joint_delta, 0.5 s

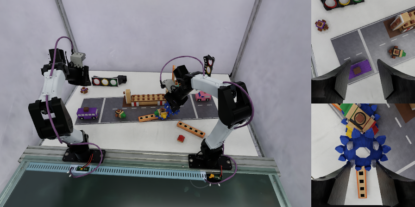R joints 28 80 60 -43 -14 -26, 256 -140 114, 27 41 -87, 85 -53 0, 48. L joints 20 63 64 -44 28 21, 298 340 238, 77 -22 -59, -26 -97 3, 51. Camera -459 -83 819, 72 5 -69, 6 -100 -1

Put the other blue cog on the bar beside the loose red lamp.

R500547516358574462455 L514497511465490526501
